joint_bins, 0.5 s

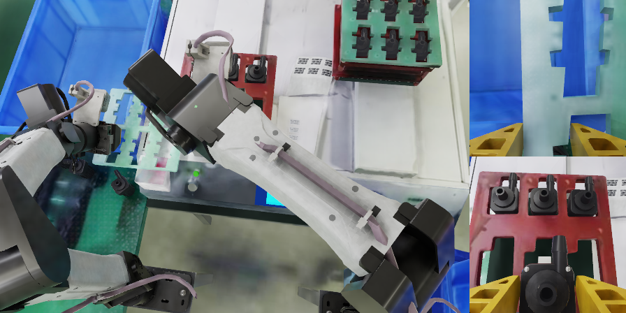R joints 55 112 106 -60 33 46, 333 97 367, 65 -2 -76, 3 -100 5, 40. L joints 31 92 46 -18 13 29, 313 378 200, 47 3 -88, -1 -100 -4, 32. Camera 54 6 880, 32 9 -94, 13 -99 -6

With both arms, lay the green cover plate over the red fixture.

117 90 93 118 127 133 0 147 100 102 131 117 112 0
